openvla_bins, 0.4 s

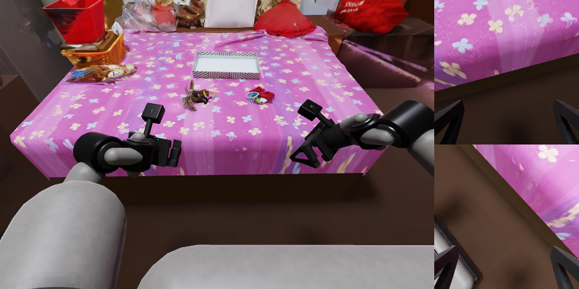R 235 11 595, -45 28 85, 65 -55 52, 89. L -148 10 596, 18 -2 98, 97 18 -17, 89. Base. Camera 556, -1 -69 -72

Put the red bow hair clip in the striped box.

128 128 128 128 128 128 252 128 128 128 128 128 128 252 143 126 128
